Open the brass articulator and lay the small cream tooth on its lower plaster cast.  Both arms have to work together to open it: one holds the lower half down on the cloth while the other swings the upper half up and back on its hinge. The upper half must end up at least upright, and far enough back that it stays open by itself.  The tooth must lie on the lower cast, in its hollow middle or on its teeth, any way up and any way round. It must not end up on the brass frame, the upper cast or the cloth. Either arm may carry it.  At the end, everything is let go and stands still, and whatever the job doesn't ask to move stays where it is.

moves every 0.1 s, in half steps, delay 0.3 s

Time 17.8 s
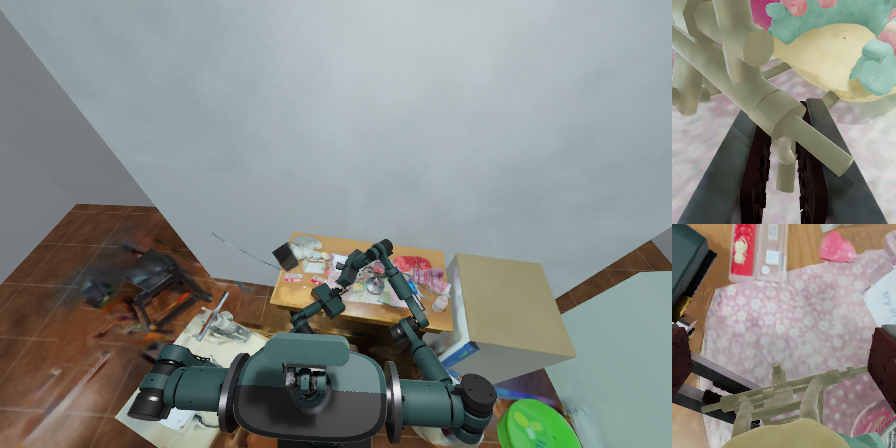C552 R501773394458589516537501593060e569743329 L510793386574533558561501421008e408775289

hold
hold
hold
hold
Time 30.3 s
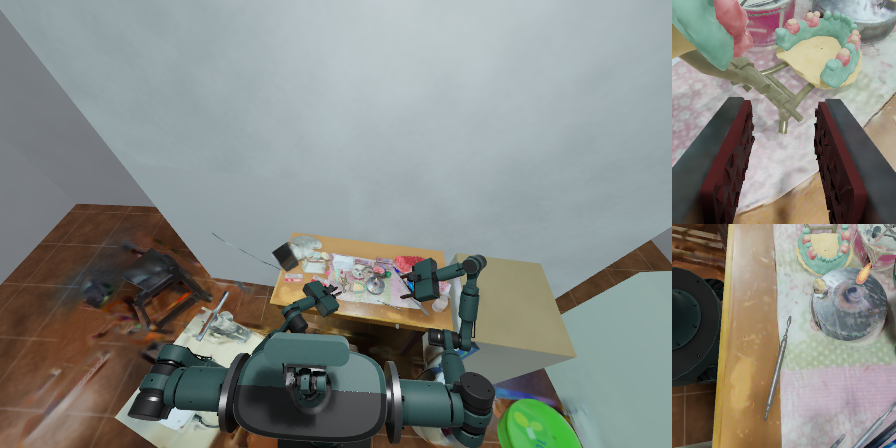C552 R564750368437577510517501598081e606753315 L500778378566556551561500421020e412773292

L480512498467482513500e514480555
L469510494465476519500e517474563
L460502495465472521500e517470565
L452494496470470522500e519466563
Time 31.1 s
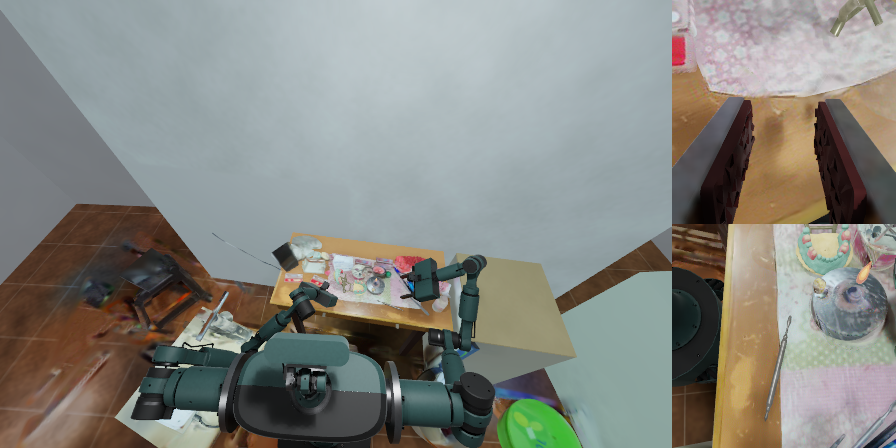C552 R564750368437577510517501598081e606753315 L488783375536586535584486447020e418765312

L476488498495488508500e505486520
L492494499e503494508
hold
hold
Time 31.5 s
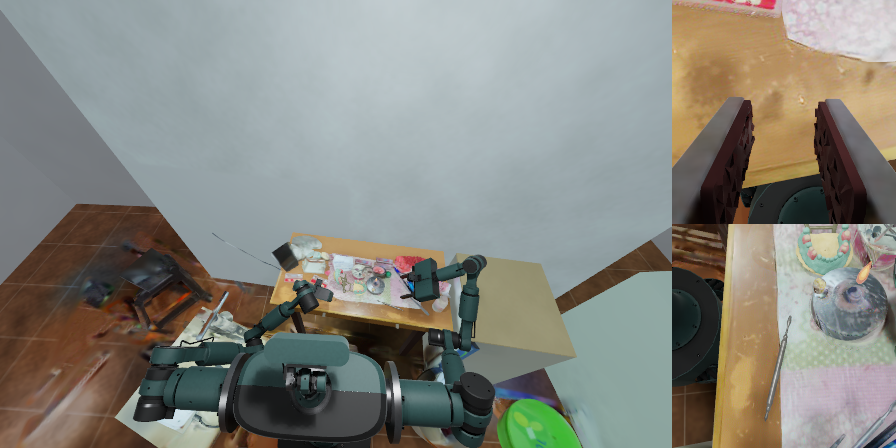C552 R564750368437577510517501598081e606753315 L479779374518593531593493465020e420759320

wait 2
L476514524492494507500e492490521
L423538572479482518500e472470560
L385538599469470518500e456452584
L406516577477474510500e465456567
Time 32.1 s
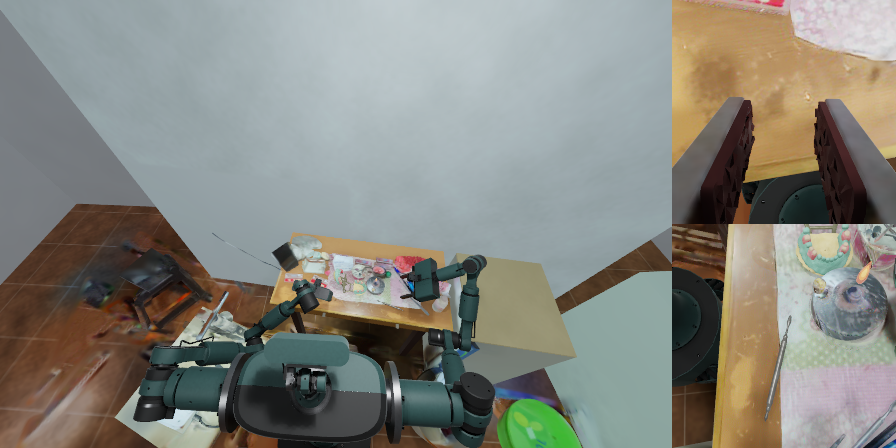C552 R564750368437577510517501598081e606753315 L478779375516594529594494466020e419757323

L461500535490488503500e486480527
L494498506
hold
hold
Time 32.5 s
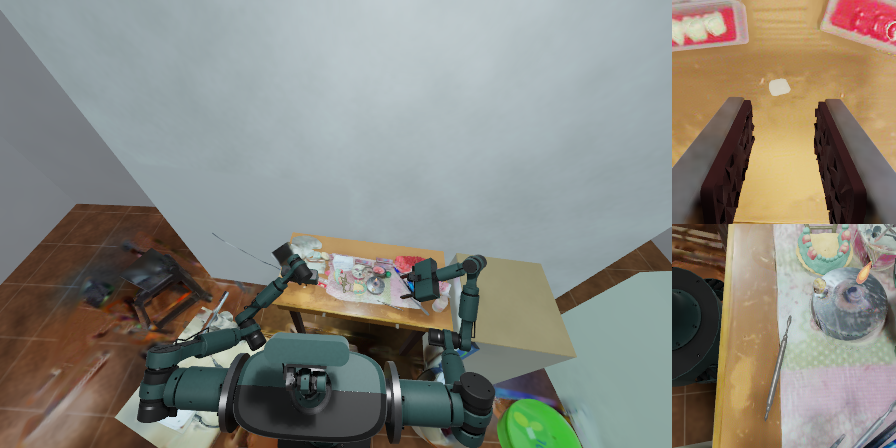C552 R564750368437577510517501598081e606753315 L459786390503599514599500483020e413751334

hold
L500510502
L500518502
L500516502
L500516502
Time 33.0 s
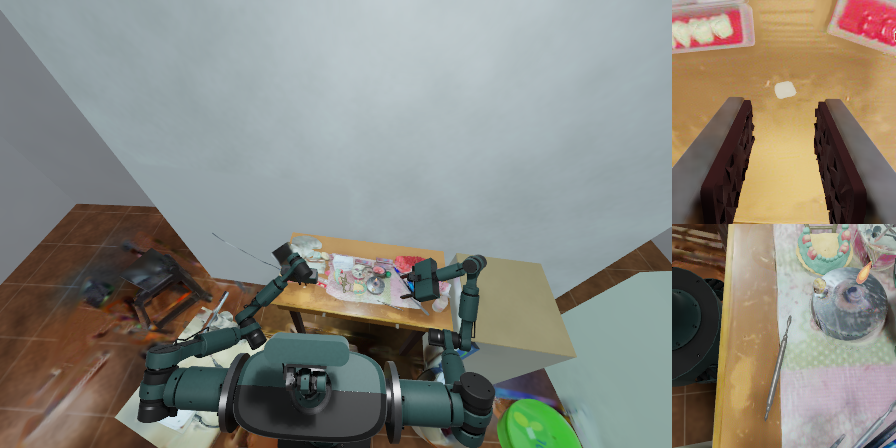C552 R564750368437577510517501598081e606753315 L459786391502599514599500484020e413750335

L500516502
L500516500
L500514500
L500512500
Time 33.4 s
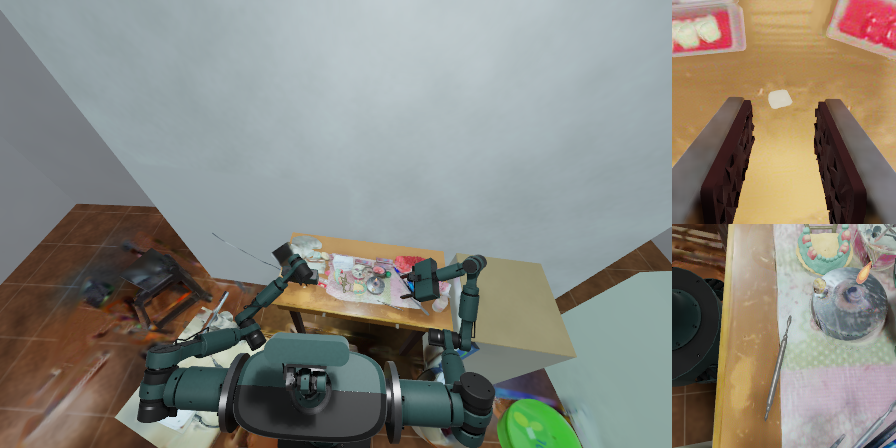C552 R564750368437577510517501598081e606753315 L460789391503599513599499484020e413751334

L500510500
L500510502
L498510502
L498508500
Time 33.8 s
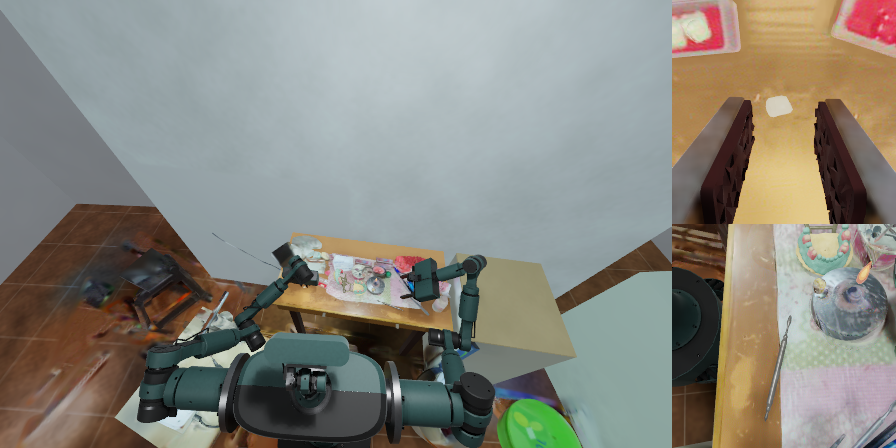C552 R564750368437577510517501598081e606753315 L460792391503599513599499484020e412752334

L500508500
L500506500
L500504500
L500506500
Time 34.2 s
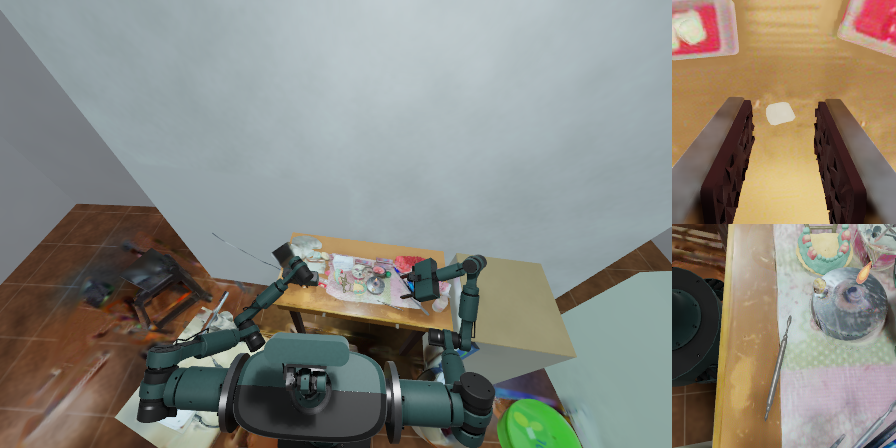C552 R564750368437577510517501598081e606753315 L460794392503599513599499484020e412752333

L500506500
L500506500
L500506500
L500504500
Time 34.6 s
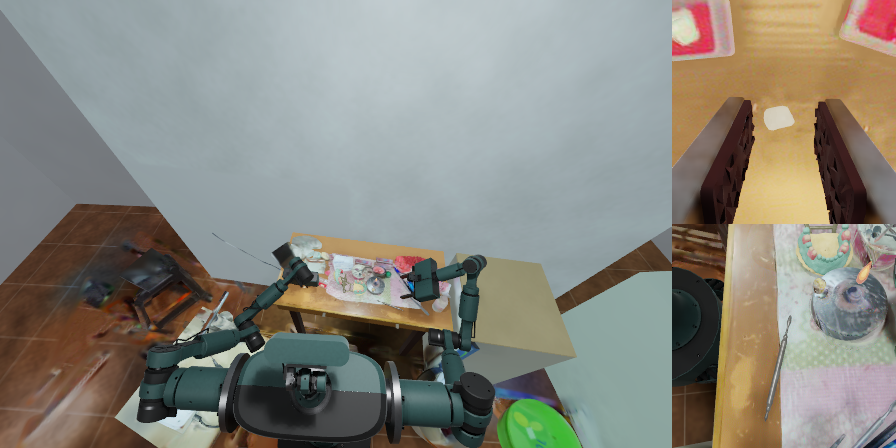C552 R564750368437577510517501598081e606753315 L460795392503599513599499484020e412752333

L498504500
L500506500
L500506500
L500504500
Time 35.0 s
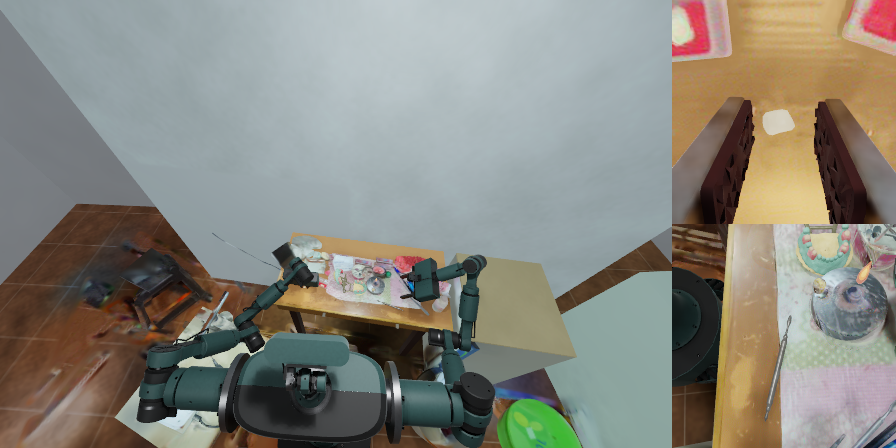C552 R564750368437577510517501598081e606753315 L460796392503599513599499484020e412753333

L500504498
L500506498
L500504500
hold
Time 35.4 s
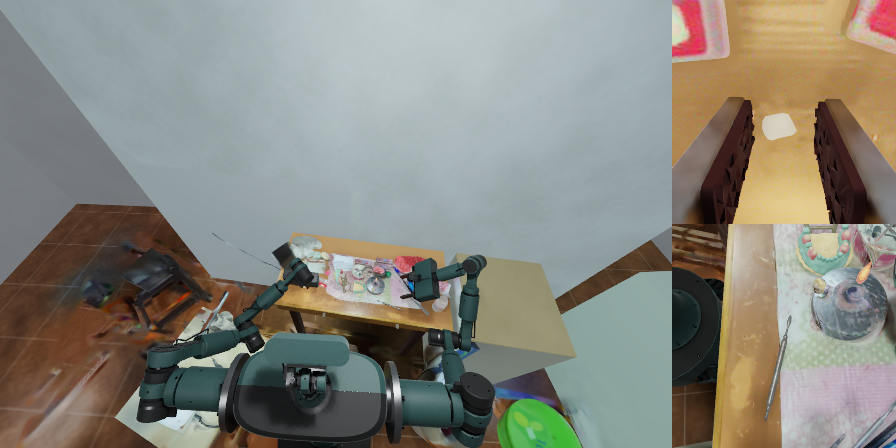C552 R564750368437577510517501598081e606753315 L460797392503599513599499484020e411753333

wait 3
L500500500502502500480
L500500500502502500480
L498502500500500500491
L500500500500500500491
